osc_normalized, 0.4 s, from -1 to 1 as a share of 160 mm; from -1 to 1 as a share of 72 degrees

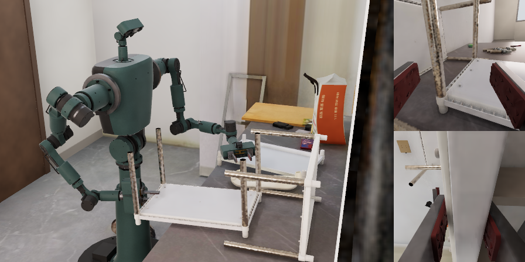R 199 -133 13, 97 24 6, 6 0 -100, 21. L 520 70 149, 44 -90 4, -89 -44 -10, 56. Camera 942 -1676 929, -32 88 -34, 94 34 0

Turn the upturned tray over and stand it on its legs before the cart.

[-0.153, -0.004, -0.107, 0.001, -0.032, 0.001, 1.00, 0.068, -0.139, 0.009, -0.001, 0.001, 0.001, -0.30]
